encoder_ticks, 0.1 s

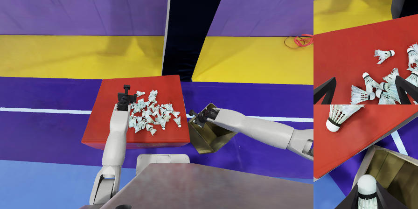R joints -38 -58 86 95 -39 -43 14, 418 -261 99, 8 16 -98, 86 -52 -2, 23. L joints -5 9 -1 -95 -1 37 1, 608 286 215, 80 7 -60, -3 -99 -16, 89. Torso joints -395. Base. Camera 161 59 937, 45 0 -90, 0 -100 0
1613,1388,3023,3126,1604,1558,2203,23,1996,2149,2041,969,2040,2473,2056,89,-395,0,0,2048

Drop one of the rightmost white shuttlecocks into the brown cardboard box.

1552,1358,3100,3112,1789,1642,2365,19,1996,2149,2041,969,2040,2473,2056,90,-395,0,0,2048
